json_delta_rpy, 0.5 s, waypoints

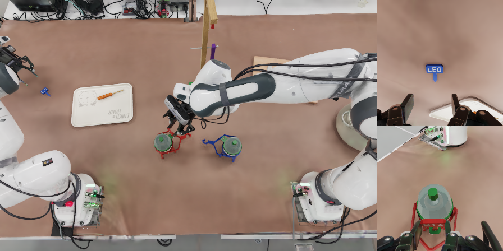R 221 98 166, -37 50 -78, 80 60 1, 35. L 525 818 87, -39 -47 -79, 77 -64 0, 56. Camera -92 24 1045, 36 1 -93, 0 -100 -1

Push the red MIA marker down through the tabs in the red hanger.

{"right": {"position": {"x": -2.0, "y": -4.2, "z": 0.1}, "rotation": {"roll": -0.4, "pitch": 0.1, "yaw": -0.1}, "grip": 0.00}, "left": {"grip": 0.67}}
